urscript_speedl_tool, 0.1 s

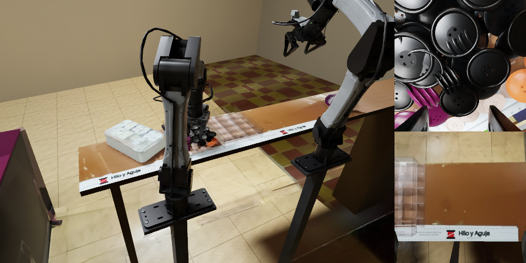R 378 256 945, -21 87 44, 92 2 39, 98. L -9 518 778, 0 100 4, 97 1 -26, 48. Camera 578, 0 55 84, 100 0 0

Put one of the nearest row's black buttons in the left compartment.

speedl(in_tool([0.000, 0.000, 0.000, 0.00, 0.00, 0.00]), a=5) # right
rq_move(0) # right
speedl(in_tool([-0.003, -0.001, 0.025, 0.00, -0.07, 0.00]), a=5) # left
rq_move(130) # left
